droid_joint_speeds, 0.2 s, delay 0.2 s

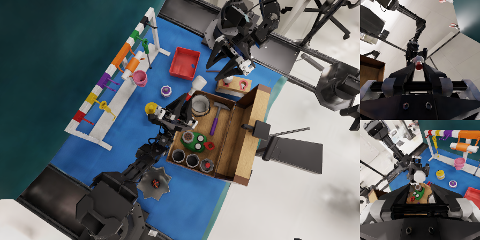R joints 39 -24 34 -68 63 114, -58 -118 309, 41 82 -41, 74 -56 -38, 54. L joints -6 20 40 -1 -87 -136, -20 -24 249, 0 -90 43, 71 31 63, 18. Camera -118 201 891, 12 -22 -97, -87 -49 0

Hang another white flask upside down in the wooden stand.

[-0.12, 0.06, -0.01, -0.03, -0.14, 0.00, 0.19, 0.01, 0.01, 0.00, 0.00, -0.01, -0.02, 0.95]
